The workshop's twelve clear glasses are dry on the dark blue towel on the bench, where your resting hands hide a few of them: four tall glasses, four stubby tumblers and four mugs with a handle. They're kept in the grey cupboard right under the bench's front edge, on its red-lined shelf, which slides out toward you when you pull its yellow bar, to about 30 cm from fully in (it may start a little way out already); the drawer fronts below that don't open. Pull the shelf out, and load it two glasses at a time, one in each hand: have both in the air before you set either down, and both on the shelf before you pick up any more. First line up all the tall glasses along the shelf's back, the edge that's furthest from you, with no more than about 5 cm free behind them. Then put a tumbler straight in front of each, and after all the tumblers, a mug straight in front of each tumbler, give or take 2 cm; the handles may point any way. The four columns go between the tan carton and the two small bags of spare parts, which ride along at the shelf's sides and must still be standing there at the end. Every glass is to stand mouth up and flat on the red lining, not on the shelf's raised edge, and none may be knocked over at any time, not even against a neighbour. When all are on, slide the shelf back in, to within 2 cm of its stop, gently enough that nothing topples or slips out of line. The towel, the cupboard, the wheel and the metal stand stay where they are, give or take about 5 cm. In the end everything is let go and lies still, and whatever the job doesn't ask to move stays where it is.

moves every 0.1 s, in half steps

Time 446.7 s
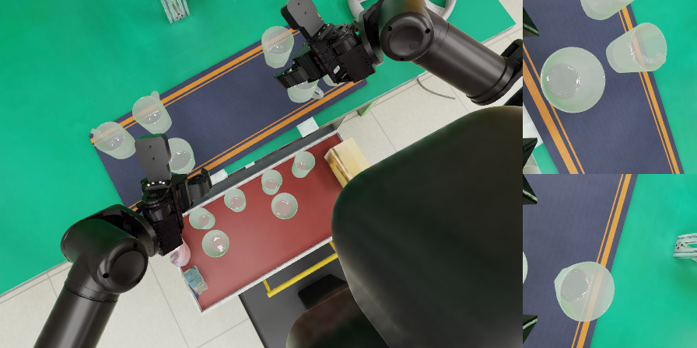C578 R518682355456582536564500577098e615631306 L457687289490582556598500518099e433618184

R488492546502502501500 L483470534502502501500
R490494538 L489480524
R489498533 L493486517
R490494534 L494488515
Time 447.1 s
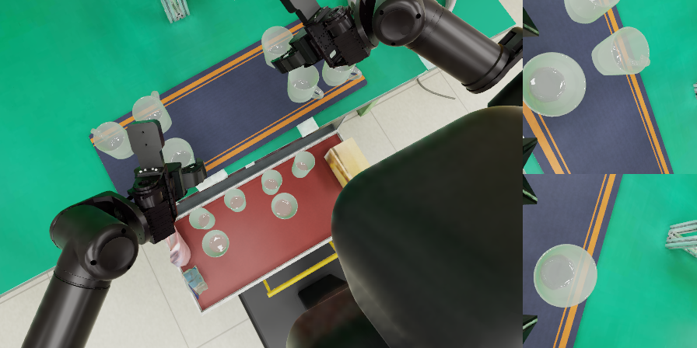C578 R517682362456582537565500576098e612629309 L455684293491582557599500517099e433618188

R492494527 L493490512
R492496523 L494490510
R494496515 L496492507
R493496512 L497494505
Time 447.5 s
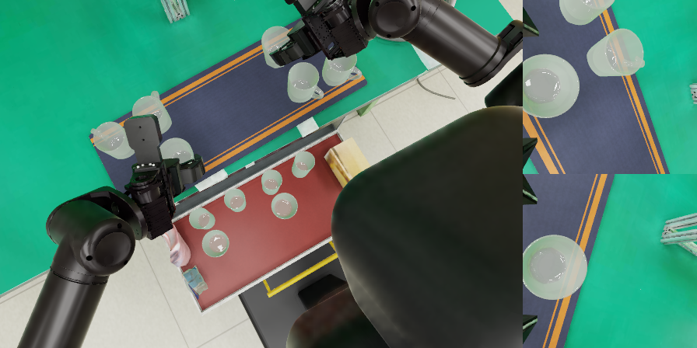C578 R516682367456582537565500576098e610627311 L455682295490582557599500517099e433618189

R493498512500502500500 L497496505
R494498515 L497496505
R494496515 L497494505
R495496513 L498496503500502500500
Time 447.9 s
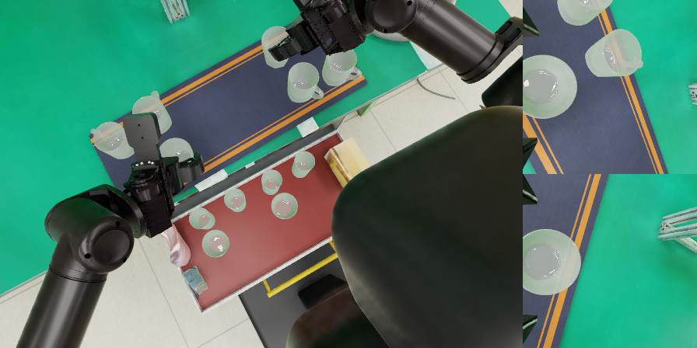C578 R515682369457582537566500575098e608627312 L454682296491582557599500516099e433619190

R496498507 L498496503
R496498503
hold
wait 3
R496508503 L498508503
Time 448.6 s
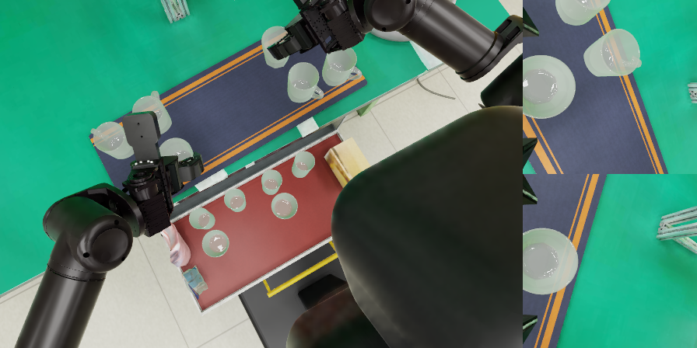C578 R515682370457582538566500575098e607626313 L454682296491582557599500516099e433619190

R495516504 L499516506
R491532509 L500534512
R485544515 L501546519
R483552514 L500550521
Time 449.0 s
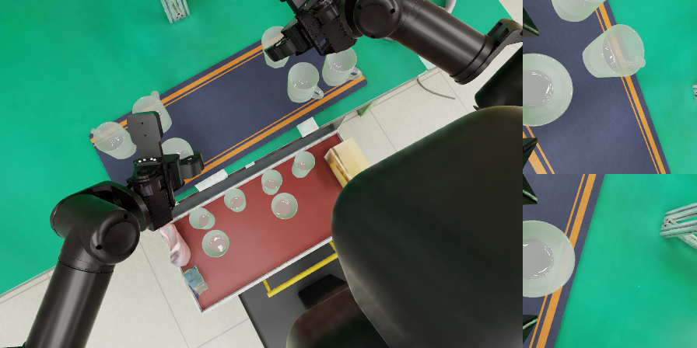C578 R513688372457582538566500575098e605627313 L453688299491582557599501516099e434622192

R482550513 L501550523
R486538508 L501538519
R490524506 L503526511
R494510503500500500469 L501510507501500498469
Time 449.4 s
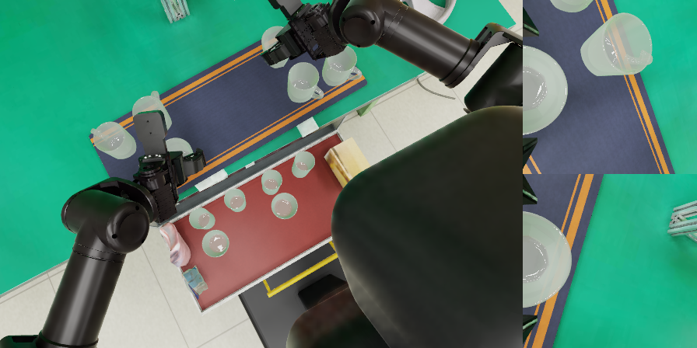C578 R510695374457582537566500575096e601628313 L453695302491582557599500516095e437625195

R497502501500500500469 L501504503501500498469
R497498501500500500475 L501500503502500501477
R500500500500500500490 L502500501502500501490
R500500500502500501490 L502500501500500500490
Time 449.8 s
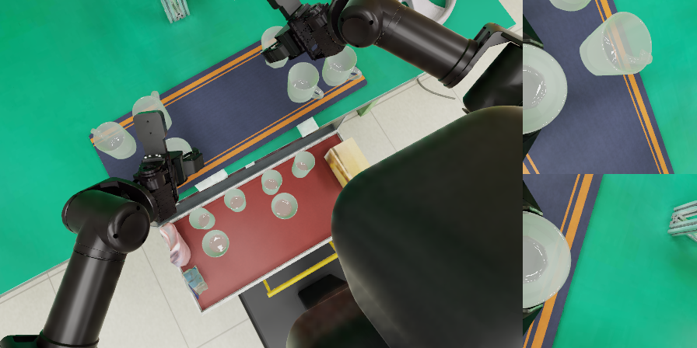C578 R510695374457582538566500575078e601628313 L453695302491582557599500516079e437625195

R500500500502500501490 L503500499500500500490
R500486500 L503492499
R500472500 L501482498
R502436497 L502460497
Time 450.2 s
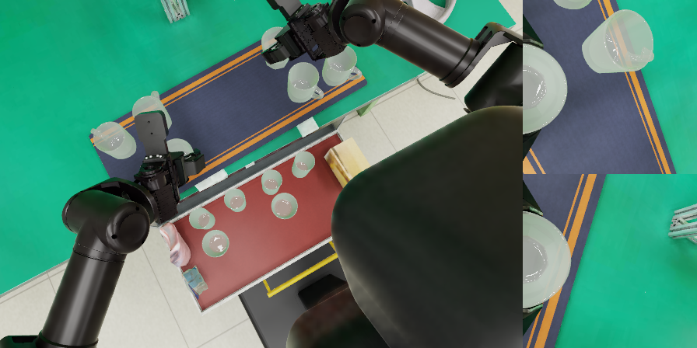C578 R510694373457582537565500576078e601628313 L454695301492582557599499515079e436625195

R506406494 L499438497
R510392490 L503430495
R514394483 L503430490
R512424486 L502450492
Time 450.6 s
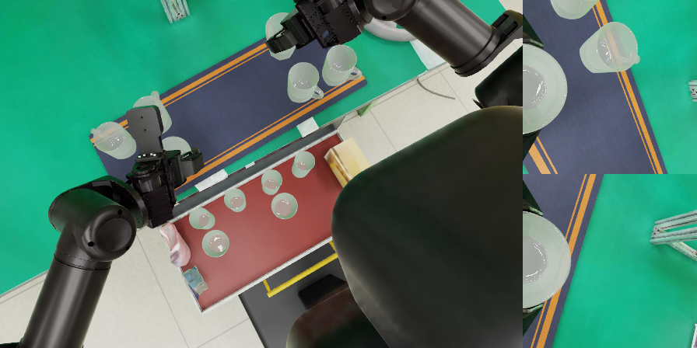C578 R512674369457582537565500576078e605626314 L455682299492582557599499516079e434621193

R508452493 L499466497
R505480498 L498482499
R501490503 L497490501
R501496503 L496494503
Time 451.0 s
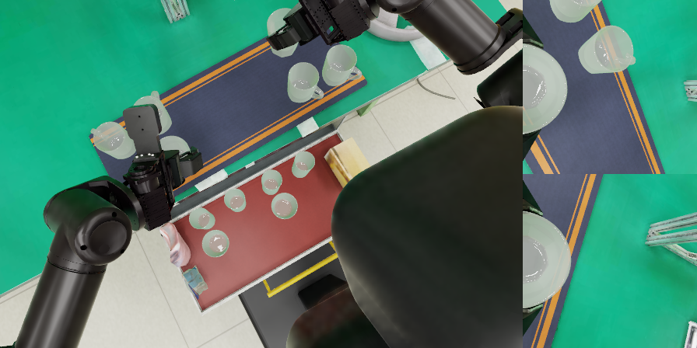C578 R513670368457582537565500576078e606625314 L455680298491582557599500516079e433620193

R503496504 L499494502
R501496503 L499494502
R501496503 L499494502
L499498502
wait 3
R506500490 L505500496
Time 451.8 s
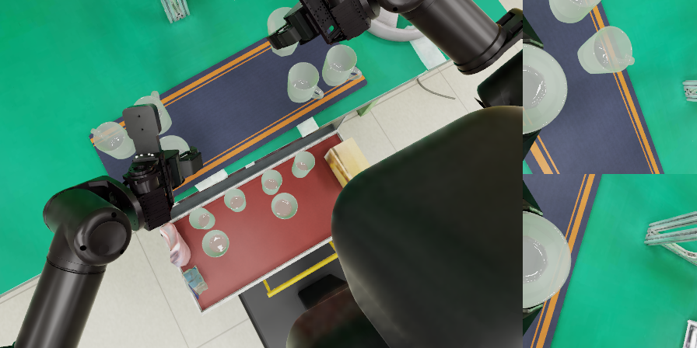C578 R514670368457582538566500576078e606626313 L455679298491582557599500516079e433619192

R511500476 L509500491500502500490
R521502454 L523504479500506500490
R527502439498498499490 L532506467500508500490
R532506431e551506478 L540512461498510499490
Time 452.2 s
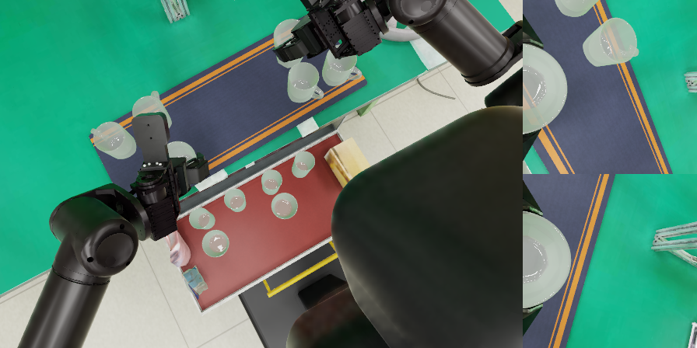C578 R517669358456582538565500576078e612628310 L460679294493581558599500512079e433618189

R531506432e556502478 L541514459498510499490
R535508433501496498490 L543518460498510499490
R531508428 L543520460498510499490
R532504431 L543522460498512499490
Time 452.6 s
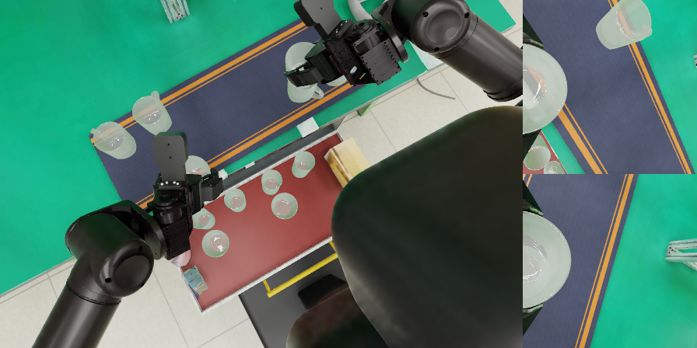C578 R524669345456582537564499577078e622629305 L467682287497581558600501505079e433617184

R531504432 L543524460499512497490
R532504431 L542528462499510497490
R533506429498498499490 L540532461498510499490
R532510431 L540534461498510499490
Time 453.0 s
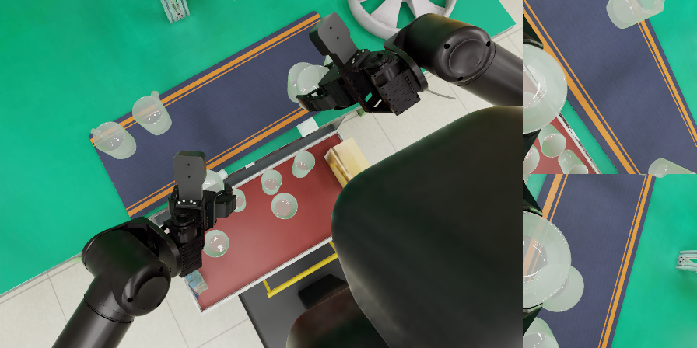C578 R530670332456582537564500577078e630630298 L474687281501581559600501498079e434616180

R532512431498498499490 L539534462497510498490
R530518430 L540538465497510498490
R529524431500496500490 L538540469498510499490
R529532431 L538542469499510497490
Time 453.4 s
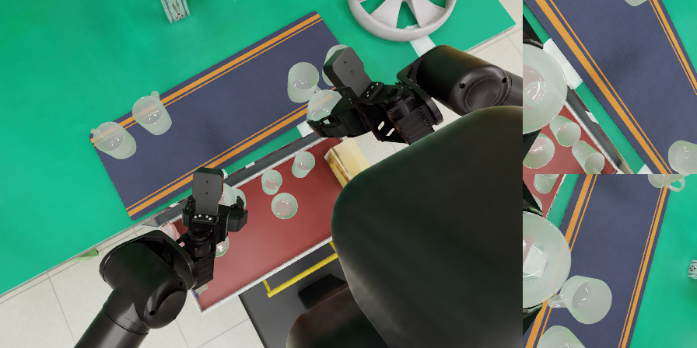C578 R534672321455581537563499578078e637630292 L480693276504581558600502491079e435617178

R529536431 L536546468497510496490
R525544434 L533550470497510498490
R523552435 L531550474498510499490
R520560436494496499490 L529550477499510497490
